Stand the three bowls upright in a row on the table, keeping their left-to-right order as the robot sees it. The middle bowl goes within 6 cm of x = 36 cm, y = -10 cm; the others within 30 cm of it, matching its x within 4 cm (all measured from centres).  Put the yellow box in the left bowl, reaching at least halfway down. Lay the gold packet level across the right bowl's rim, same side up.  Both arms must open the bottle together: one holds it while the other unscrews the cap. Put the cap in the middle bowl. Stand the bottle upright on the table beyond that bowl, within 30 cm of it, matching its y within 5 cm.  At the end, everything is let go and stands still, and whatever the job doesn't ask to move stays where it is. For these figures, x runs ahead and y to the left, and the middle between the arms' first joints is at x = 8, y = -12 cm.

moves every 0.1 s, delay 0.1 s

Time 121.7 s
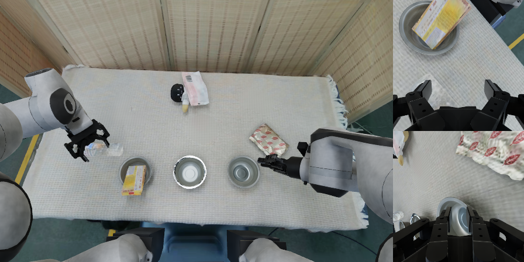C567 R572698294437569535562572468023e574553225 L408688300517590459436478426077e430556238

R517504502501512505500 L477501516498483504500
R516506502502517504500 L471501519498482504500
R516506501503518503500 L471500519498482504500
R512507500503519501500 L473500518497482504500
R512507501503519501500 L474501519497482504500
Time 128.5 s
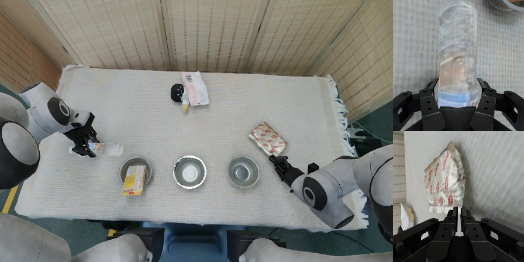C567 R585713303469560573524580445005e584561243 L395712310527591467501466406052e418569257

L500500499500500500460
L500500499500500500460
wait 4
L500487500
L500474500
L500462500
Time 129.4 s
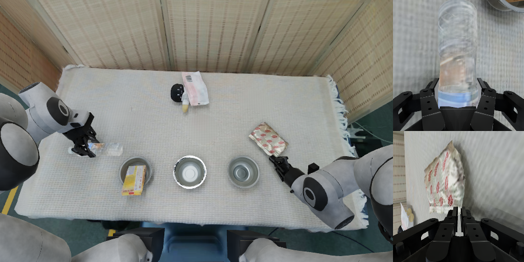C567 R585713303469560573524580445005e584561243 L395710309526591468501466406052e419568255

L500462500
L500467499
L500468499
L500468499
R500486500 L500480499
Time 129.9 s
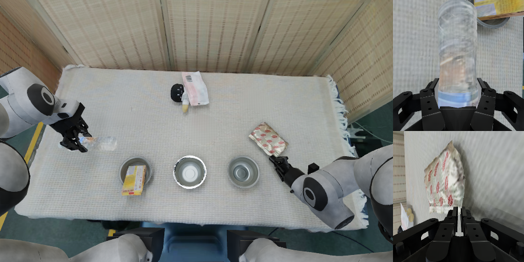C567 R585713303469560573524580445005e583560241 L395690310527591468501467406052e423561246

R500473500 L500494499
R500474501 L499503500
R497477501501494500495 L498501501
R496483500500489501495 L499498501
R500477502500490501495 L500499499
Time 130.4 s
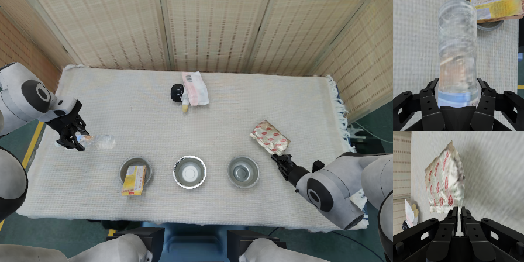C567 R585704303463561570528579446005e579556233 L395689310527591468501466406052e424560245

R501480501501494500495
R498487499500494501495
R498489500500494501495
R500487502501495501495
R499487502501496501495
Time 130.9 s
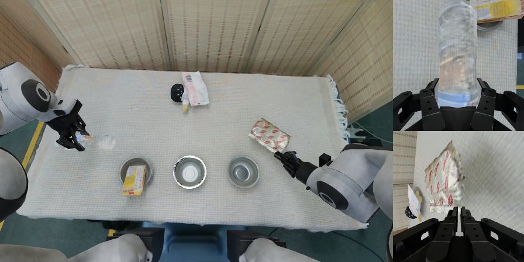C567 R586697303456561566534579450005e577554226 L395689309527591467501466406052e424560245

R498490500501496501495
R499490500501496500495
R499489501501496500495
R498491501
R499494501
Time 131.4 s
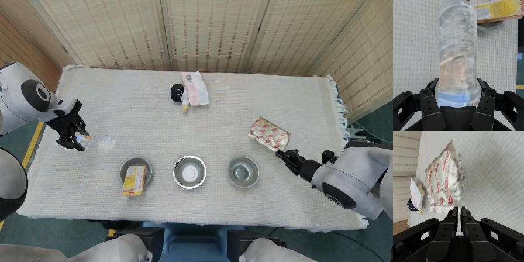C567 R585693303451561563538579452005e576553223 L395689309527591467501466406052e424560245

R499497500
R498497500
R499497501
R499497501
hold
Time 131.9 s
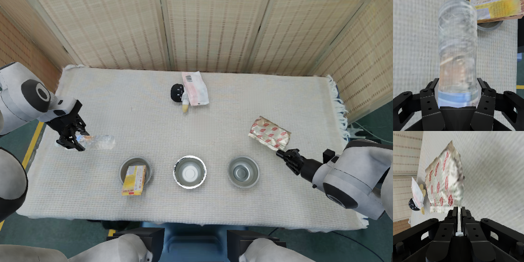C567 R585693303451560563538580453005e576553222 L395689309527591467501466406052e424560245

hold
hold
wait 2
R495500492500491501496 L509496502494495501490
R490500483500483501496 L518492503489489501490
R491500479501481502496 L525489506486488501490
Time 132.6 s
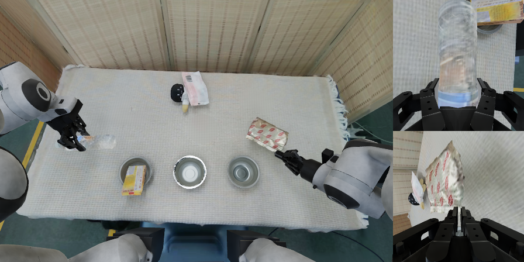C567 R582692299443560556543580458005e576553222 L399687309528588463509459409052e424561246

R492501480501482502496 L523490507486487501490
R489501481501481502496 L522490505486487501490
R491501481501480501496 L522490505487487500490
R491500481501480501496 L524490505487487500490
R491500480500481501496 L524490505486486500490
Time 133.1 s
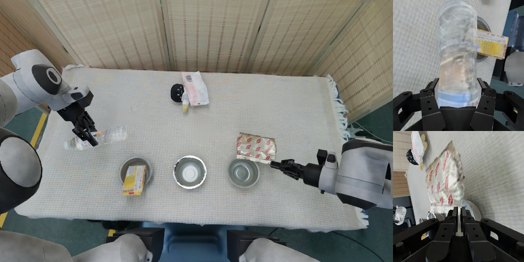C567 R576692289425557534553582477004e579554224 L411682311537578450531439427052e425564252

R490500481501481501496 L523490506486487501490
R490501481501481501496 L524489507486487501490
R492505484501483501496 L524489506487487501490
R493508487501484501496 L524490506487487500490
R496514492500491501496 L523492505486487500490
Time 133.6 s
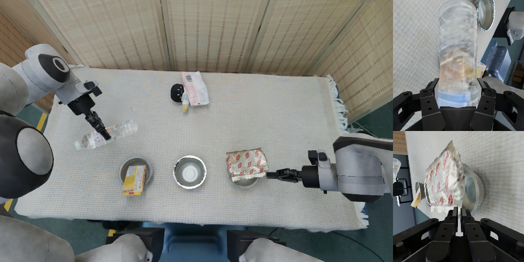C567 R571693280418556511556583494004e581555228 L422677313547568443547426451052e425567257

R498518497 L523492506486487500490
R500521500 L523493506487487501490
R499520501 L523492506487486501490
R500512503501500500518 L523493505486486501490
R500505503501500500518 L523494506486487500490
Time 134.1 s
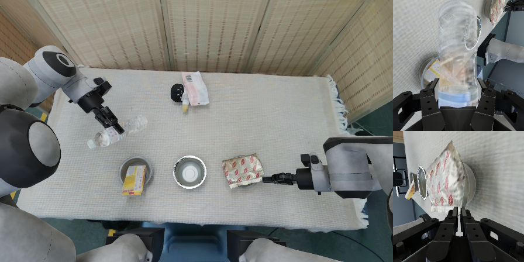C567 R570702278417555506555583497006e585558237 L436673315561553441558419487052e425570261

R500500502501500500516 L523495506487487500490
R500500501500501500507 L523495506487487501490
L523496505487487501490
L524497505487487501490
L525499506487486501490
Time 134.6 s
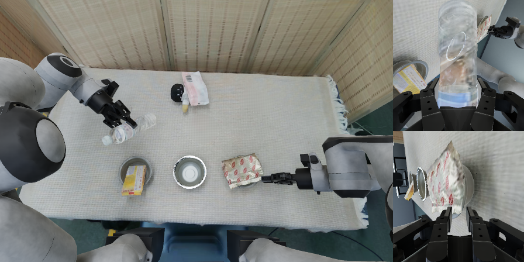C567 R570702278417555507555583497022e586559238 L448671317573541446559422521052e425571263

L524499506487486501490
R512500500 L525500506487487500490
R523500499 L525500505487487501490
R531494498500500499500 L525502506487486501490
R528488498499500498500 L524502505487486501490
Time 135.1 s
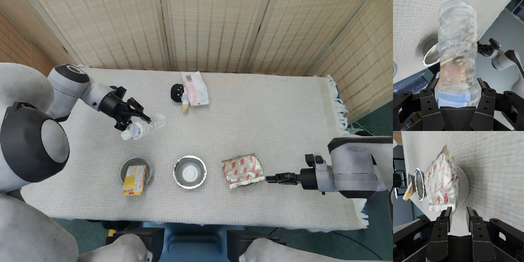C567 R578702278418556508556583497022e585558234 L460671320585531457552433553052e427571263

R513475500498502495500 L521502505489488501490
R502465500497503493500 L518502505491490501490
R496462498497504492500 L516501505492491501490
R490468502497504491528 L516502504491491500490
R484473507496504492528 L516504504491491501490
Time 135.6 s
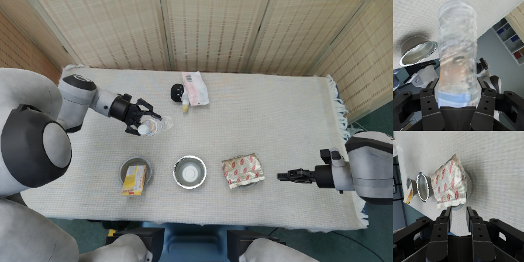C567 R581686279425566511565575490026e576553217 L469672321591525468541446574052e429570262

R479475509496504491524 L517504504492491501490
R476479511496504491515 L517503504492491501490
R473484512497504492506 L516502504492491500490
R469488514497504492500 L515504504492491501490
R482493510498503495500 L510503503495494501490
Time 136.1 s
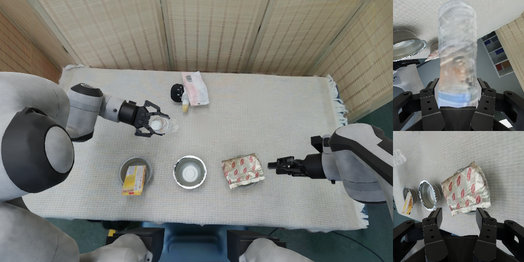C567 R569676284435576511573565482050e564552199 L477674323595523478530458586052e431569261

R482491509498503495500 L511502503495494500490
R479489512498504494500 L513502505492492500490
R468485517498504491500 L516505504491491501490
R478490509498502495500 L512502502495495501490
R483493508498503496500 L510500503496494500490
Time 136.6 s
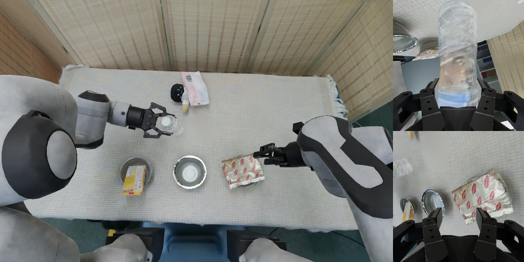C567 R556670291446583511580555475050e558554189 L484676324596523487519470594052e433567259

R481491512497504495500 L511502505493492500490
R468484517497504492500 L516505504492491501490
R478489510498502494500 L512502503495495501490
R484492509499503495500 L510501504495494500490
R481490511498504494500 L511502504493492500490
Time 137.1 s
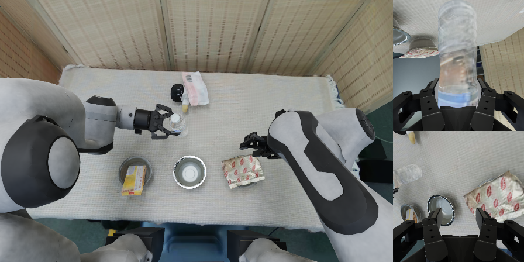C567 R547665297454588511582547468050e555555186 L489678325597523496508482598052e436566257

R469485516497503492500 L516505503492491501490
R479490510498502494500 L513502502495495501490
R485492510498503495500e492500505 L509502504495494500490
R481491512497504494500 L507504505492492500490
R468485517497504492500 L512506503492491501490
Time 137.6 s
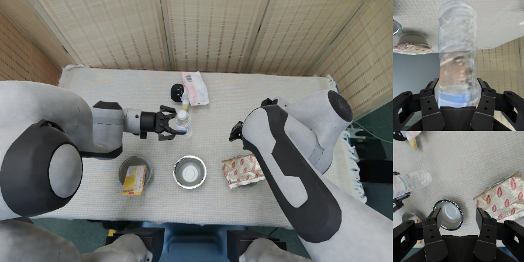C567 R535659303465593510585536462050e552555188 L494680326597524506495495600052e438565256

R479491510498502495500 L510502502495495501490
R485494510498502495500 L506507503499497500490
R480493513497504493500 L502513503
R467488518496504491500 L504519503500499500490
R479493511497502495500 L504511503
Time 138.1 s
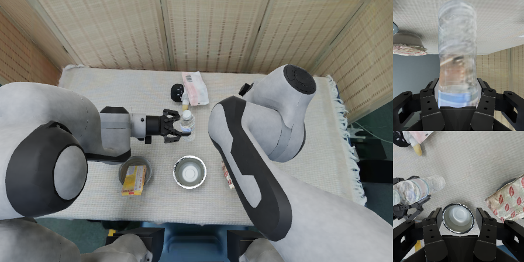C567 R521654310477597508586524456050e550554193 L497686326596526510490500599052e439566258

R486496512498503495500 L502505503
R480496515498504493500 L501505502
R464493519497504491500 L500508501
R478496512497503495500 L500506502
R486499513498503495500 L500503503
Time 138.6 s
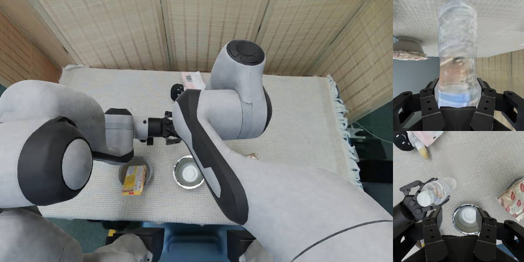C567 R510651317487599504586514450050e549553205 L498689326596526510490500599052e439568261

R483500513498503494500 L500502503
R472498515498502494500 L501503502
R481498514498502496500 L501503502
R493499510499502497500 L501501502
R491500505499502497500 L500502502
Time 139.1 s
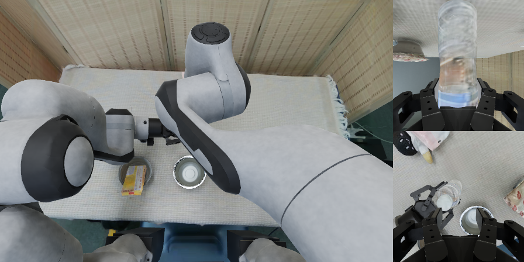C567 R503651323494600502584507447050e552553216 L498689327596526510490500599052e439568261

R490500504499502497500 L500502502
R491500506499501497500 L500503502
R494500506 L501502502
R495499505499501498500 L501502502
R494499504 L501501502
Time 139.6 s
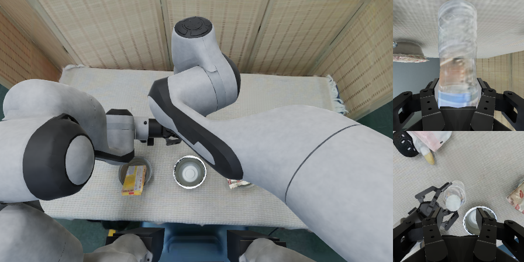C567 R498651325498600501584502445050e555553224 L498690327596526510490500599052e439569262

R493499505499501498500 L500502502
R495500504 L500502502
R497500501 L500501502
L500501502
L500501502
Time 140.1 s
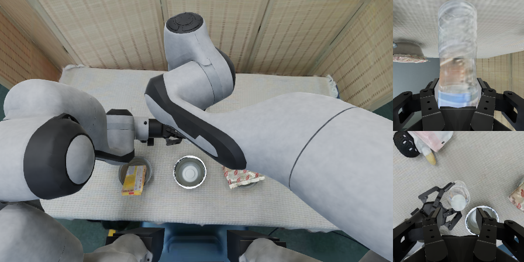C567 R496651327499600500583501444050e557554228 L498691327596526510490500599052e439569262

hold
hold
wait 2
R499511501
R499522502
R498529503
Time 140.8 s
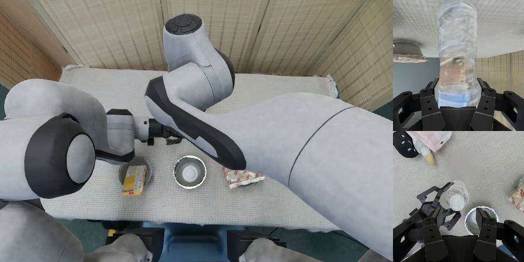C567 R496655326500600500583500444050e557555230 L498691327596526510490500599052e439569263

R499525503
R499519502
R499519501
R499512501500500500460
R500505502500501500460
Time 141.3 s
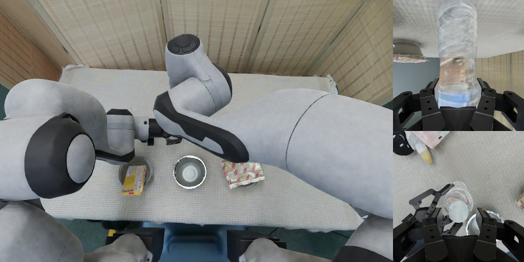C567 R496665327500600500583500444048e560556236 L498691327596526510490500599052e439569263

R499498501500500500460
R500499500500500500464
R500500500500500500472
R500500500500500500472
R500500500500500500472
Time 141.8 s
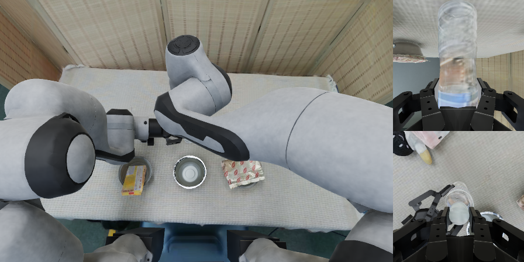C567 R496665327500600500583500444028e560557237 L498691327596526510490500599052e439569263

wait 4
R500500500500480500490
R500500500500460500490
R500500500500452500490
R500500500500450500490
R500500500499452501490
R500499500499454501490
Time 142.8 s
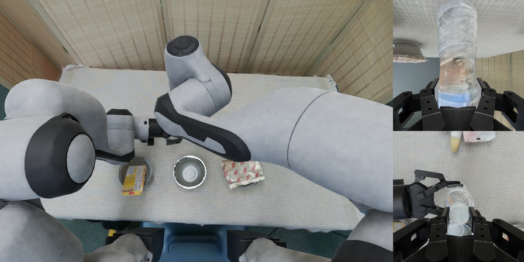C567 R496665327500600501597500526028e561557238 L498691327596526510490499599052e439569263

R500499500499460500490
R500498500500466500490
R500499500500468500490
R501499500500468500490
R500499501500468500490
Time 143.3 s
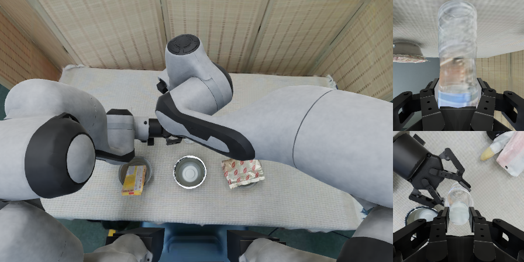C567 R496664327500600500559500581028e563557238 L498691327596526510490500599052e439569263

R501500500499468500490
R501501500499468500490
R501501500500468500490
R500501500500468500490
R501500500500468501490
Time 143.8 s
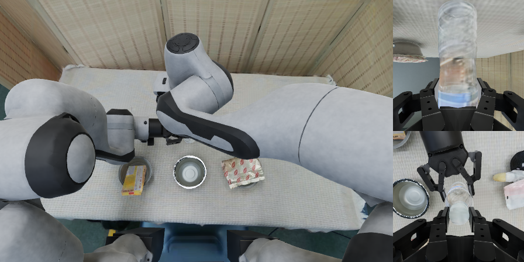C567 R496663327500600500502500600028e565557240 L498691327596526510490500599052e439569263

R501500500499459501490
R501500500499450500490
R500494500500470500490
R500488500500493500490
R500479500
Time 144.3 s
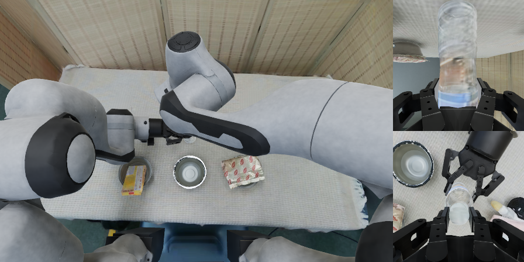C567 R496662328500600500449500586028e568558240 L498691327596526510490500599052e439569263

R500473500
R501482500
R501495499
R500503499e506501504
Re506501504
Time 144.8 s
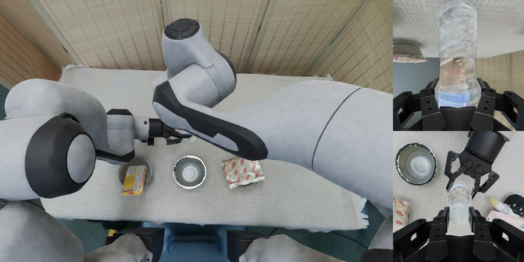C567 R496655327500600499448501586028e566556236 L498691327596526510490500599052e439569263

R500499502
hold
hold
hold
hold
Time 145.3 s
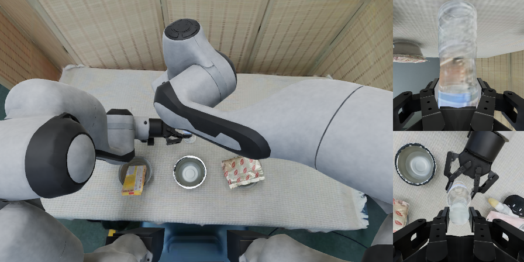C567 R496655328500600500448500586028e567556237 L498691327596526510490500599052e439569263

hold
hold
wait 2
R500501487 L500501499500500500533
R500502478 L500501499500500500533
R501504479 L500501499500500500533
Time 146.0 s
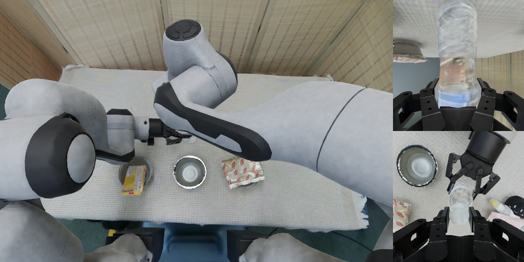C567 R496655325500600499448501586028e568556236 L498691327596526510489500599055e439569263

R501505477e521499495 L501497500500500499526
R502503471 L501495501500500499518
R505505465 L500497500499500499510
R503511464
R500513465
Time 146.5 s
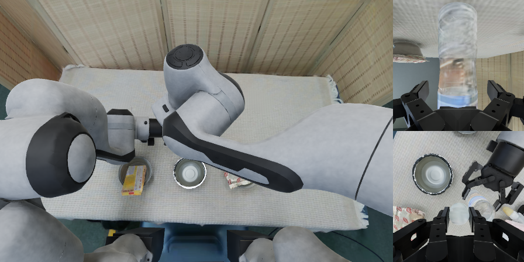C567 R497658308500600499448501586028e578555231 L498691327596526510489500599085e439570263

R501514466
R503520472
R502527475
R501531478e502501503
R500533483e494500505 L493498499
